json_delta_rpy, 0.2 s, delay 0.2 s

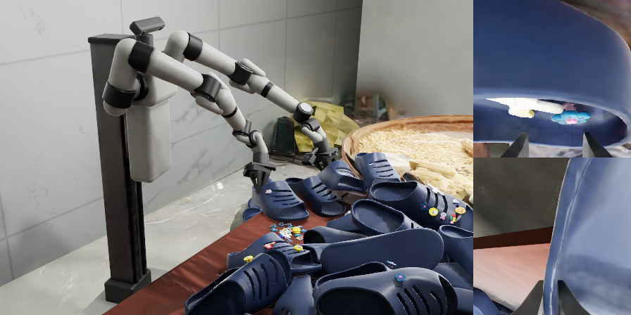R 371 76 59, 16 -59 -79, 75 59 -29, 7. L 567 322 63, 29 2 -96, -87 41 -25, 29. Camera 934 -1642 844, -33 88 -34, 94 35 0

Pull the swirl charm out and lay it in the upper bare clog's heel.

{"right": {"grip": 0.00}, "left": {"position": {"x": -9.6, "y": -9.3, "z": 32.7}, "rotation": {"roll": -0.1, "pitch": 0.4, "yaw": -0.6}}}
